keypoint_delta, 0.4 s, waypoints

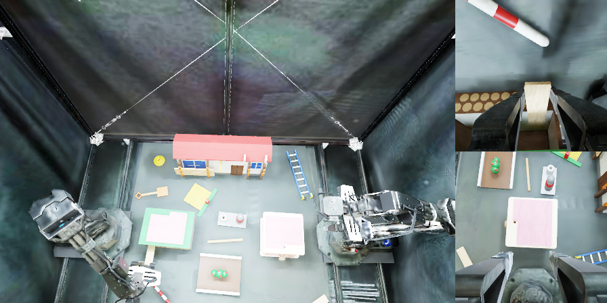R 309 895 206, -46 89 1, 1 -1 100, 38. L -273 1189 109, 3 92 38, -100 -1 10, 27. Camera 1238, 2 90 43, 100 -2 0

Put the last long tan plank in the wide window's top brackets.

R500500500500500496500500505 L494492409510500499493500500
